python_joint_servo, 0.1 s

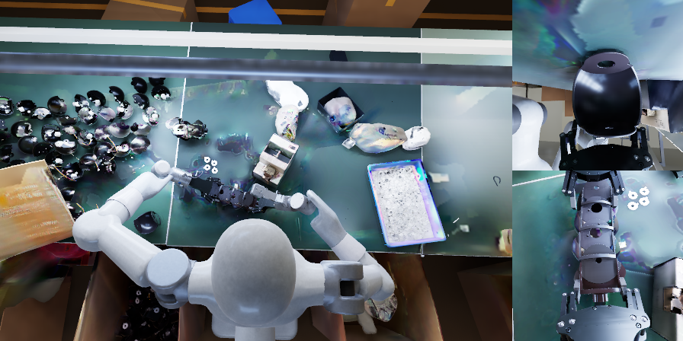R joints 3 35 -38 -117 2 41 43, 290 14 88, 16 69 -70, 97 -24 -1, 59. L joints -61 56 101 -73 130 28 66, 327 171 92, -22 -84 -50, 97 -23 -4, 70. Camera 62 5 1277, 29 1 -96, 3 -100 0
right.servo_j([0.049, 0.618, -0.667, -2.039, 0.035, 0.721, 0.742])
right.gripper.move(0.059)
left.servo_j([-1.062, 0.981, 1.758, -1.269, 2.277, 0.482, 1.148])
left.gripper.move(0.070)

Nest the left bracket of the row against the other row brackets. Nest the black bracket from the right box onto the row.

right.servo_j([0.049, 0.618, -0.667, -2.039, 0.035, 0.720, 0.742])
right.gripper.move(0.019)
left.servo_j([-1.079, 1.008, 1.750, -1.257, 2.258, 0.486, 1.195])
left.gripper.move(0.071)
